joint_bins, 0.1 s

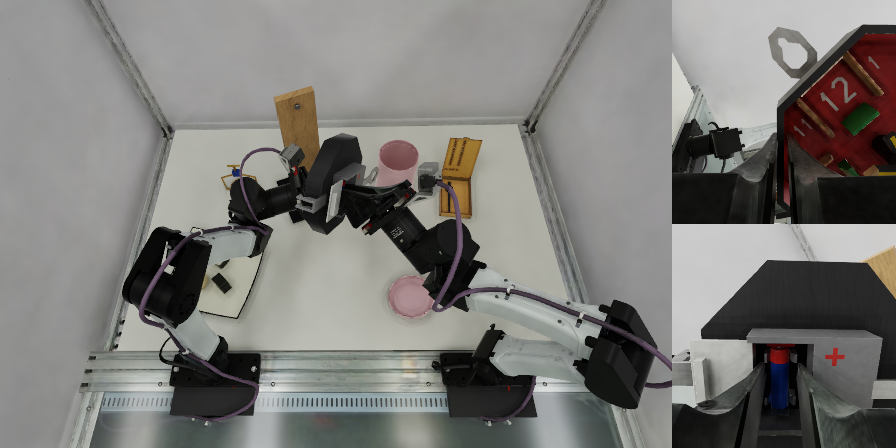R joints 53 64 42 44 9 31, 235 3 392, 68 63 38, 71 -43 -55, 22. L joints -23 97 44 71 55 -99, 284 15 287, 19 -97 18, -11 16 98, 6. Camera -160 2 970, 49 3 -87, 0 -100 -3

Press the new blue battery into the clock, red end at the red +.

128 128 128 127 128 128 86 128 128 128 128 128 129 0
